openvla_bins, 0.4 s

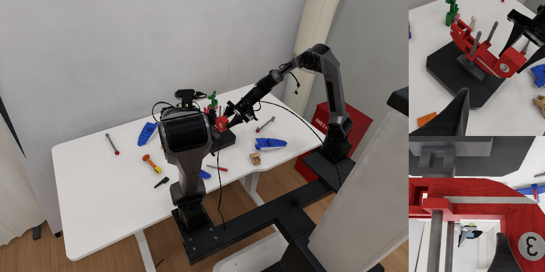R 97 -59 1089, -72 69 12, 48 61 -63, 42. L -10 -74 927, 40 -9 91, 92 5 -39, 100. Camera 840, 0 -73 -68

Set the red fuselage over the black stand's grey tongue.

128 128 128 128 129 127 80 128 128 128 128 128 128 255
